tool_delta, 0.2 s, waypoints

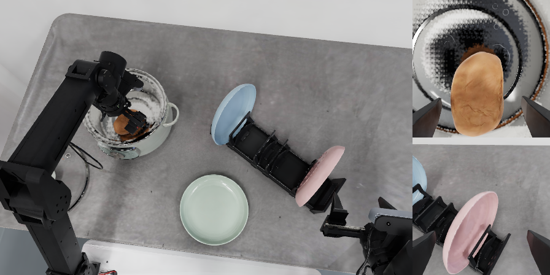R 305 545 49, 10 58 81, 99 0 -12, 88. L -229 720 294, 3 100 1, 80 -2 -60, 75. Camera 821, 0 95 32, 100 0 0

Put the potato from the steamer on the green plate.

R500500500500500500499 L503497516503501500501
